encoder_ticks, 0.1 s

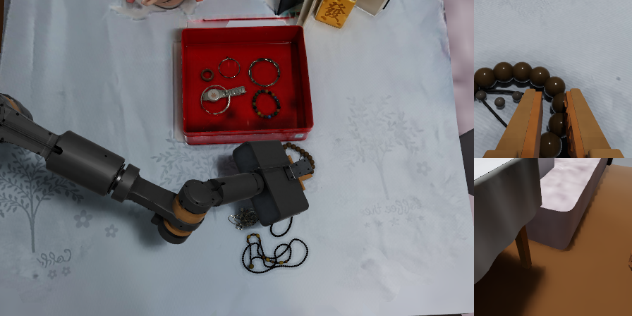R joints 111 -85 67 140 -27 -57 -158, 352 -427 95, 93 0 -38, 0 -100 2, 72. L joints -26 115 20 -24 -48 46 -73, 718 -4 16, 75 -5 -66, -7 -100 0, 10. Camera 501 -93 762, 15 22 -96, 90 -44 3
3315,1083,2813,3642,1738,1399,246,72,1751,3360,2272,1771,1503,2576,1216,10

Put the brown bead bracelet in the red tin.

3315,1083,2813,3642,1738,1399,246,72,1723,3349,2250,1728,1503,2609,1214,0
